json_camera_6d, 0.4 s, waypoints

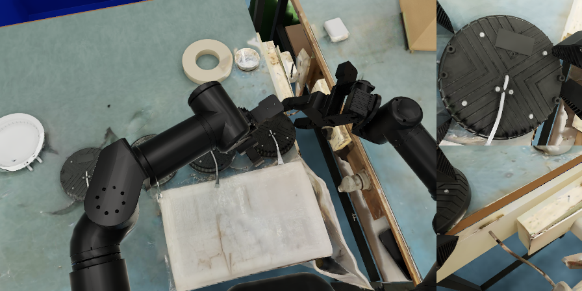R 200 -84 968, -53 7 85, 74 52 42, 63. L 87 2 968, 25 20 95, 52 80 -31, 94. Camera 889, 0 -37 -93
{"right": {"position": [0.200, -0.084, 0.968], "rotation": [0.412, -0.849, 0.331, 0.743, 0.524, 0.417], "gripper": 0.063}, "left": {"position": [0.087, 0.002, 0.968], "rotation": [0.820, -0.565, -0.093, 0.516, 0.799, -0.308], "gripper": 0.094}}

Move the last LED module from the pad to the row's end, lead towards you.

{"right": {"position": [0.198, -0.082, 0.971], "rotation": [0.401, -0.851, 0.340, 0.741, 0.520, 0.426], "gripper": 0.062}, "left": {"position": [0.090, 0.005, 0.970], "rotation": [0.814, -0.571, -0.105, 0.517, 0.795, -0.316], "gripper": 0.094}}
